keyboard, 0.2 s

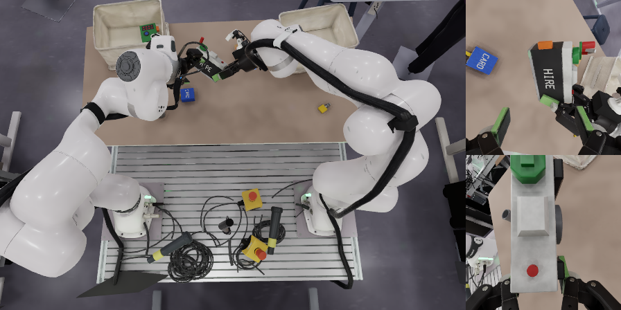R -62 932 589, -82 57 -9, 32 59 74, 49. L -138 834 548, 34 80 49, 63 -58 52, 82. Camera 1069, -1 96 28, 100 1 0

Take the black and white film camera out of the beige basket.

R> d40 f17 w21 i11 q9 l6 x40 L> a1 w1
